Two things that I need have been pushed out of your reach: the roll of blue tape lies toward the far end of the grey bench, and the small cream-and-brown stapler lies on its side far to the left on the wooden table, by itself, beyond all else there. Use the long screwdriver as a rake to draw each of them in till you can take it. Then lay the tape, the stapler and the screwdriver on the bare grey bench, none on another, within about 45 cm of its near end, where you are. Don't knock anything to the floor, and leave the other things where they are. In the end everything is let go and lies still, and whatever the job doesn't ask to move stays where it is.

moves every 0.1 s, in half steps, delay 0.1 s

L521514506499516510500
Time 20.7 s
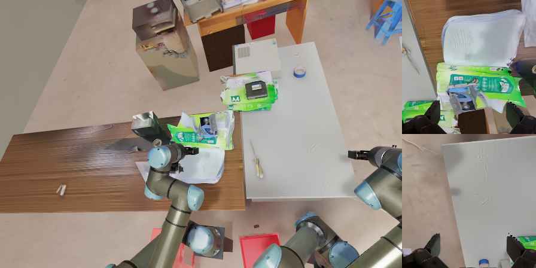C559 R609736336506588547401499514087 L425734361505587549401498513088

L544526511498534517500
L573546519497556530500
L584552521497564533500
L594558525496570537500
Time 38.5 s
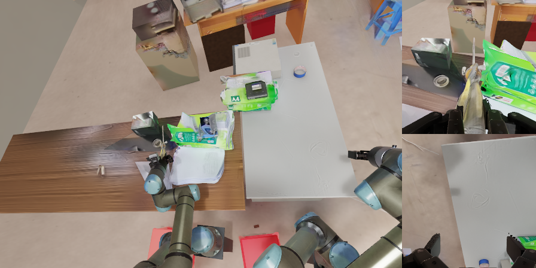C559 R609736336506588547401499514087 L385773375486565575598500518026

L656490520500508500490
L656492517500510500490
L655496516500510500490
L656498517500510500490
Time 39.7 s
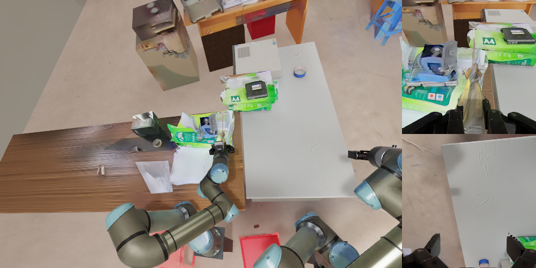C559 R609736336506588547401499514087 L470781384501564577600500498026

L639570509503512500490
L636576507503512500490
L632586505503510500490
L630590507503510500490
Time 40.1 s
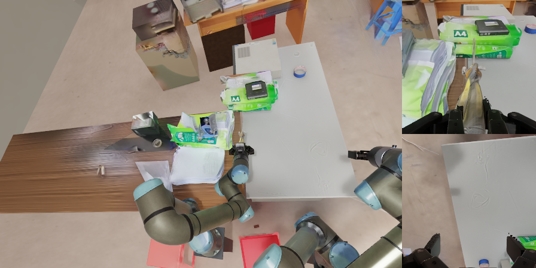C559 R609736336506588547401499514087 L495795386507563578600500490026

L626594506503510500490
L625594504503510500490
L625594504503510500490
L626594506503510500490
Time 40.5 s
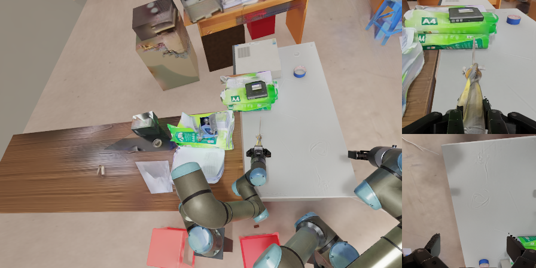C559 R609736336506588547401499514087 L519812387512561578599500484026

L611584505503510500490
L593574502503508500490
L557556501
L533546500
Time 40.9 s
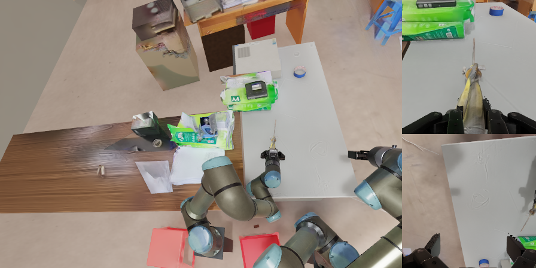C559 R609736336506588547401499514087 L536827387516560578598500479026

L510538501
L506538500
L503536500
L503536500
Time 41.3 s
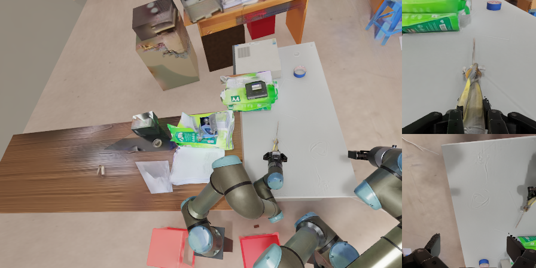C559 R609736336506588547401499514087 L537834387516560578598500479026

L501522499500502500536
L500512500500502500536
L500502500500502500536
L499502501500500500526
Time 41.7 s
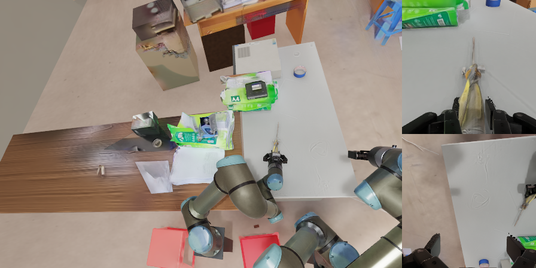C559 R609736336506588547401499514087 L538837387517560578598500478050

L500500500500500500513
hold
hold
L498468496
L498438493
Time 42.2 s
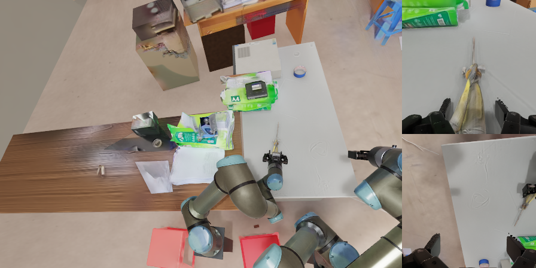C559 R609736336506588547401499514087 L538836387517560578598501478062

L485392486499500499500
L474374484497498500500
L430380478489494500500
L397406478485492502500
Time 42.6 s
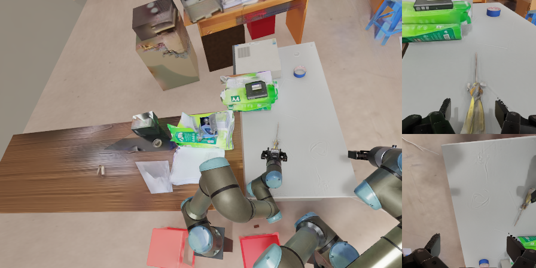C559 R609736336506588547401499514087 L533815384516562577598500480062

L368430478480490501500
L366436479480492501500
L361440479479490502500
L361440479479490502500
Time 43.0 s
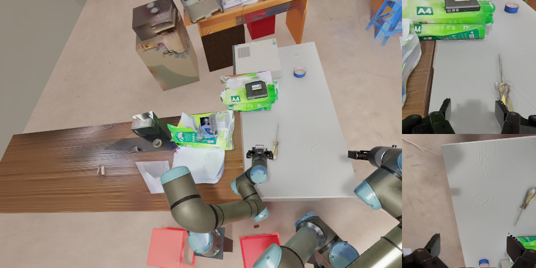C559 R609736336506588547401499514087 L508803381511572569599499485062

L361442479479490502500
L359446481480490501500
L357452484482490502500
L355456485485490502500
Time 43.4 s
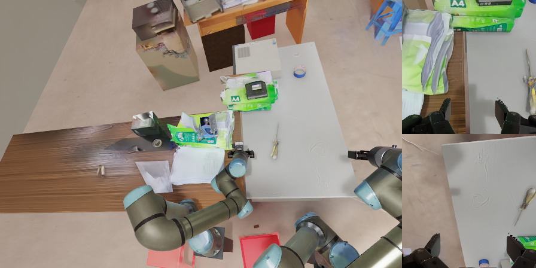C559 R609736336506588547401499514087 L482793377505580559600499492062

L354460487485492502500
L352466488486492500500
L350472491486492500500
L351474492489492500500
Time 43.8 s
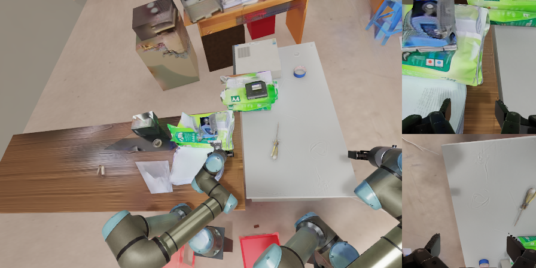C559 R609736336506588547401499514087 L455787375502586551600499498062

R485514510498484493500 L350480497489492500500
R470528521495468485500 L350484499492492500500
R450548536492446473500 L349492501492492500500
R442556542490436469500 L349496501494494500500
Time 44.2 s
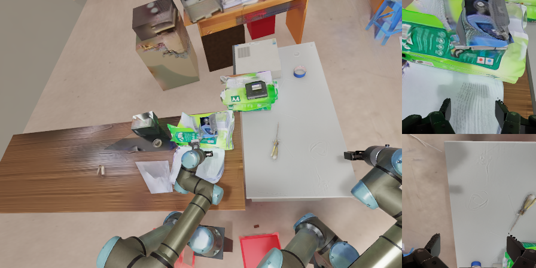C559 R605740339506589546400508497087 L427784374499589546600500503062

R435562546489428468500 L350498502494494500500
R434562545489430468500 L349498504496494499500
R434562545489430468500 L349500504494492500500
R434562545490430466500 L349502504494492500500
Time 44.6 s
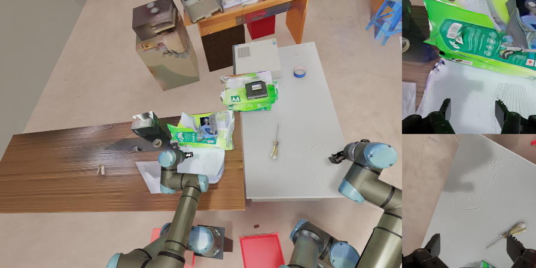C559 R593751347505591542416526453087 L399784375497591542600500507062

R435564546490428466500 L349504504494494500500
R435566546492428468500 L349508504496494499500
R435568543490428469500 L347512502496494499500
R435568543490430469500 L350514502496494499500
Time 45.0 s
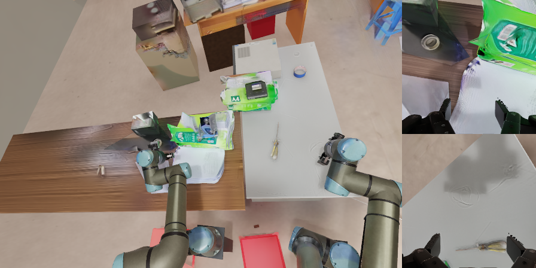C559 R581763356505592539452537420087 L371786375496592539599500512062

R435570543490428469476 L349516501494496500518
R435572543492428468476 L350518499494496500518
R435574540490428469477 L350522499494496500517
R435576540490428469491 L351524501496494499500
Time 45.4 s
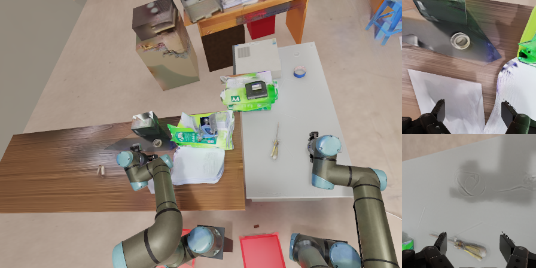C559 R569776363506593537500537407063 L343789375495593536599500515080

R435580540492428471500 L351530501496494499500
R434580542493428472500 L353530499496496499500
R435584540493428472500 L351534498496496499500
R435584540492426471500 L351536498
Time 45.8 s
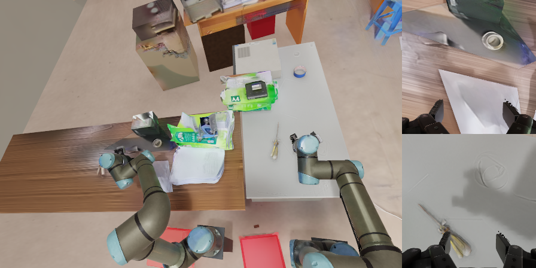C559 R557791371507594535548527417063 L316794376494594533598500518080

R435582540492426471500 L353538499496496499500
R434582542491426472500 L354540498494496500500
R436582542492428473500 L354540498494496500500
R438582540492430473500 L353540497496496499500
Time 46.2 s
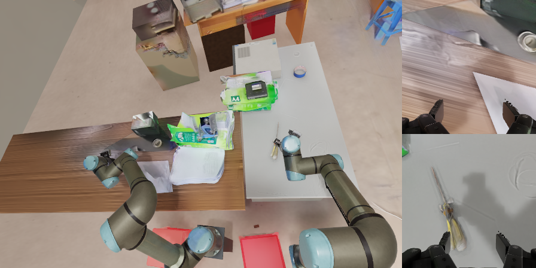C559 R545806378508594533585512448063 L289801375494595530598500521080

R449564531495444479500 L353538499
R460548525497458483500 L354540498496498499500
R481524512500478492500 L354542498494498500500
R492510506498492496500 L354542498494496500500
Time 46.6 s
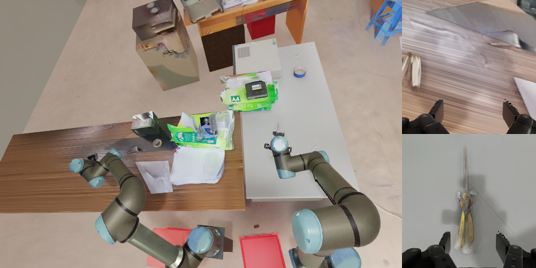C559 R537816383509594533597500475063 L262808375494596528598500522080

L360540498496496499500
L364538496496496499500
L395530498
L422524498
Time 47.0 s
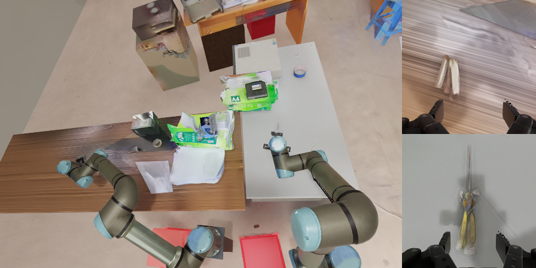C559 R537816383509594533597500475063 L237814375494596526597500525080

L463512498
L484508499
hold
hold
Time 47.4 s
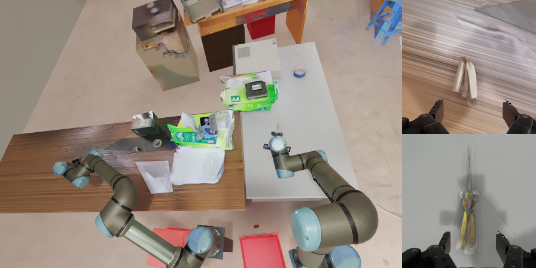C559 R537816383509594533597500475063 L233816375494597525597500525080

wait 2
R499516504518500495500 L493520513499498499500
R499532507536500490500 L484540526499496499500
R497552509559500484500 L477564539
R498556511563502482500 L476572540500494500500
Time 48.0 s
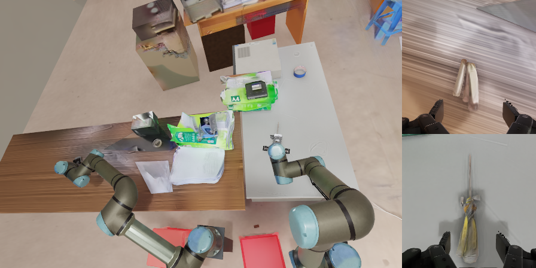C559 R537820385513585551597500475063 L230822378494597525596500526080

R497544506548502487500 L484550526
R499540504539502490500 L491536516
R500538506539500490500 L493530510
R502548504534500490500 L495542512
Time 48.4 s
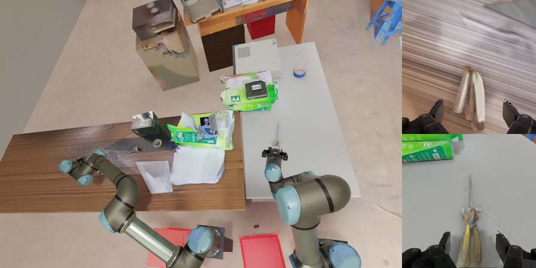C559 R536828387520564574596500474063 L228830382493597525596499528080

R502542504517500494500 L496542507
R502538504 L500540503
R500538506 L500540503
R501526501500500500460 L501526501500500500460
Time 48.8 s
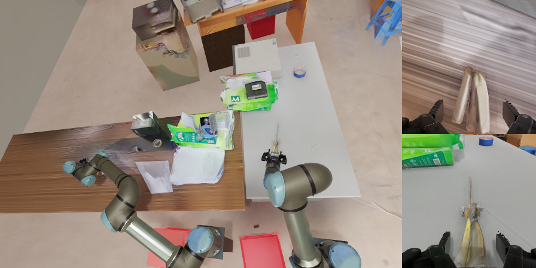C559 R537835388522558579596500474063 L227837383493597525596500528080

R501512501500500500460 L501514501500500500460
R503502500500500500460 L500504500500500500460
R501502499500500500460 L499498501499500501460
R500502500500500500466 L499498501499500501460
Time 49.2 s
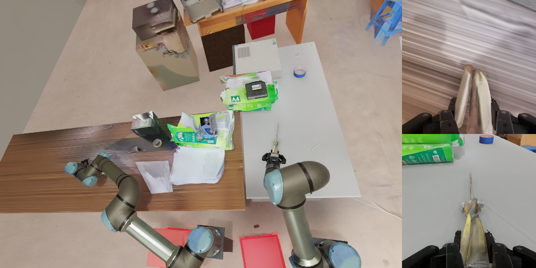C559 R537836388522558579596500474026 L227839383493597525596500528040

R500502500500500500473 L500500500500500500461
R500502500500500500474 L501500501500500500461
R500502500500500500474 L500500500500500500461
hold
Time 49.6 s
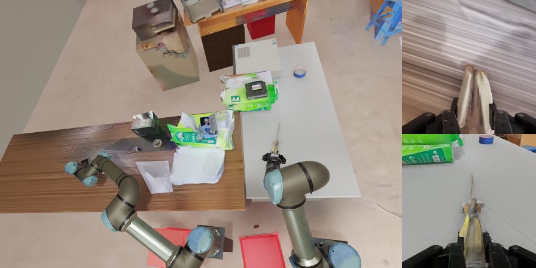C559 R537836388522557579596500474026 L227839384493597525596500528040

hold
hold
R502472510 L500468500
R502442521 L500434500
R515402552500504508490 L520388499
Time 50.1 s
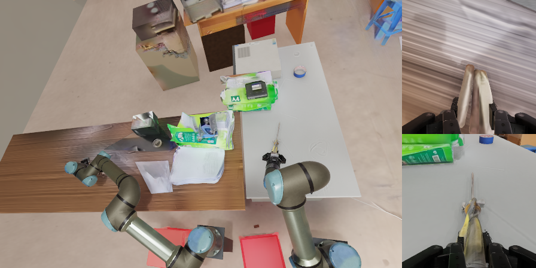C559 R537833389522558579596500474026 L228835383493597524596500528040

R524390571501506517490 L537368499
R550404599500514538490 L588388494501504501490
R565428612500518552490 L620420492500506500490
R579446623501522564490 L648444488500508500490
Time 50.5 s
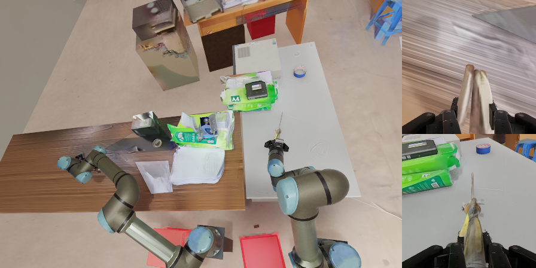C559 R544817405515562577592519466026 L241816382494597524597500526040

R578446622501522564490 L645444491501506501490
R578448622498522564490 L648450488501506501490
R578448622498522564490 L648448488501506501490
R578448622499522562490 L648450488501506501490
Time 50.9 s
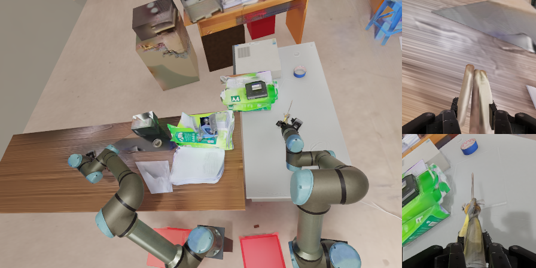C559 R558807428499566575572553454026 L268807379495597524597500522040

R579452623499522562490 L648450488501508501490
R578450622499522562490 L647450489501508501490
R578450622498522564490 L647450489500506500490
R578450622498522564490 L644452489500506500490
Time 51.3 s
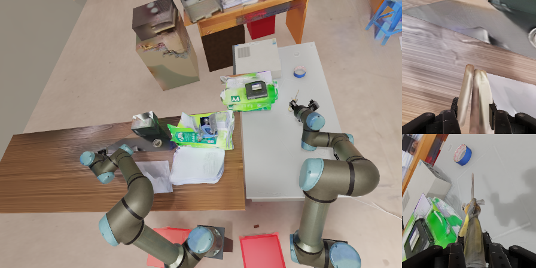C559 R573798450484563576538575446026 L296799377496597525598500518040

R579452623498522564490 L638454490
R576454618498522561490 L609464492501506501490
R572456614498520558490 L581472496
R557466589499516545490 L538486497
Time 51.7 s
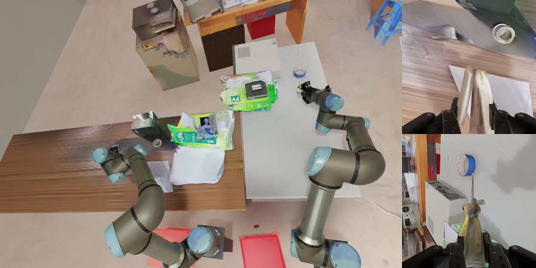C559 R586789472471555578499582442026 L317793375496597525599500515040

R543476565501512534490 L517492499
R521488530501506517490
R509494514500502506490
hold
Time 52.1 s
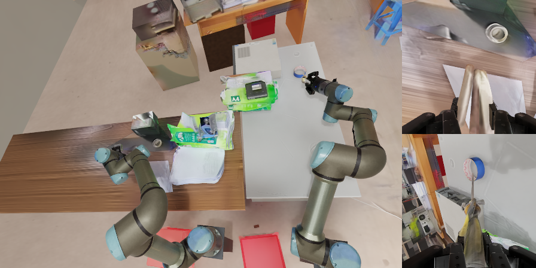C559 R592787480467551580484580442026 L319792375496597525599500515040

hold
hold
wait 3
R501502531496500502490 L532498497
R501506564489500503490 L564494496500504500490
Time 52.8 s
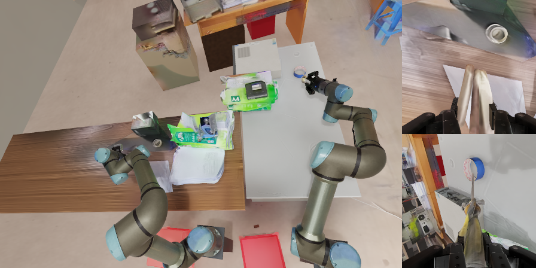C559 R592786481467551580484580442026 L320792375496597525599500515040

R501514602483502503490 L613490493
R500520615477502504490 L634486491500508500490
R499528598482500502490 L654486490500508500490
R501530572486500503490 L654486490500508500490
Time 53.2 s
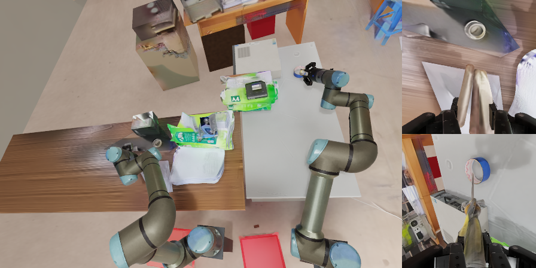C559 R592788501467559573482572433026 L343789374497597526599500510040

R502544545489500503490 L655488492500506500490
R503544538489500503490 L655490489500508500490
R503536500492500503490 L654494490500508500490
R505520472493498502490 L655496492500508500490
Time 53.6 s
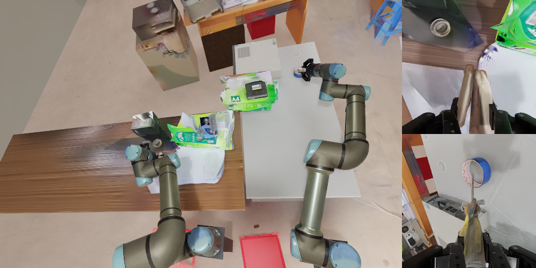C559 R592795507466563569482568429026 L372787372498597526600500506040

R504506446 L655498495500508500490
R508490445497498500490 L657500493500510500490
R505492436 L657502493500510500490
R505494433497498500490 L655504495500510500490
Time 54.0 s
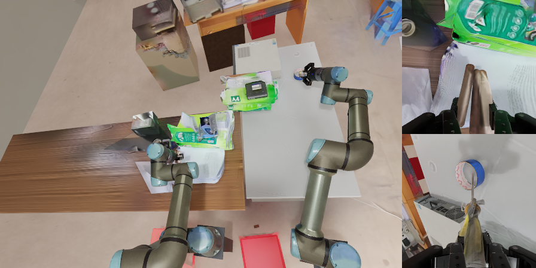C559 R593795497465565567482566427026 L401787371500597526600500500040

R503496418 L655506495499510499490
R504496405 L655508495499512499490
R503496394500498500490 L656512497500512500490
R503494394 L654516499499512501490
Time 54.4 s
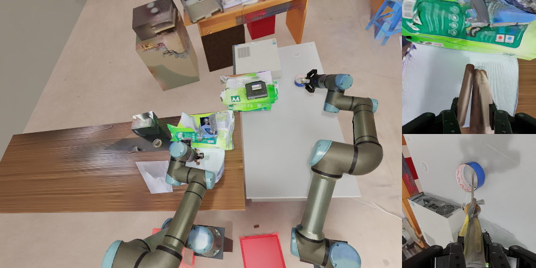C559 R593795481464566566483565426026 L429788370502597526600500493040

R502496392500496500490 L654526502499510501490
R502496392 L653532503500512500490
R503498394 L650542506500512500490
R503498394 L647550506500512500490
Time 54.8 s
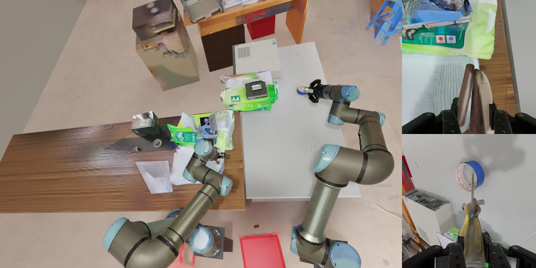C559 R593795461463566565484565426026 L457794371504597526599500485040

R503500394501498501490 L645560509499512501490
R502498392 L642564512500512500490
R502498392 L639572515500514500490
R502498392500498500490 L636578515500514500490
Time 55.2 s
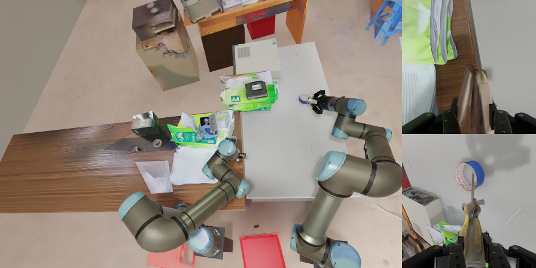C559 R593795441462565565484565426026 L484805372506597525598500478040

R503498394 L635582517500514500490
R502498392 L634582515500512500490
R501486408500498500490 L619574516500512500490
R500472424 L604568512500510500490
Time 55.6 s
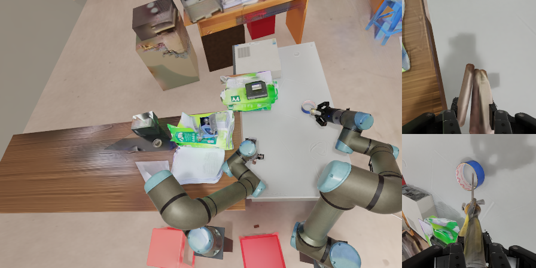C559 R593794422461565565485565426026 L508820375508597525595500470040

R501450446503496497490 L565556509500506500490
R501440455504494496490 L540550504
R503448435511480483490 L513544504
R504466405515466473490 L509546503
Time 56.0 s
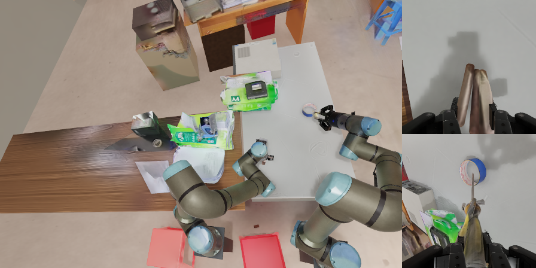C559 R594784413460565565492568427026 L517829376509597525594500467040

R504484402516464471490 L501544501
R504488422513470477490 L499544499
R503496459507484487490 L499530499499502501533
R501498482503494494490 L499516499499502501533
